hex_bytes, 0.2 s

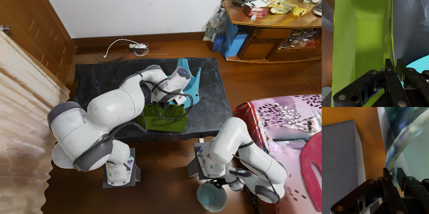R 449 1575 66, -57 82 -8, -7 -14 -99, 17. L 2 881 475, -29 96 5, 6 -3 100, 14. Camera 1842, 0 89 46, 100 0 0

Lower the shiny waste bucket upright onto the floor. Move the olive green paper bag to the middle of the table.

7FF8037F880E7FE8006DB8008008008008008007BD
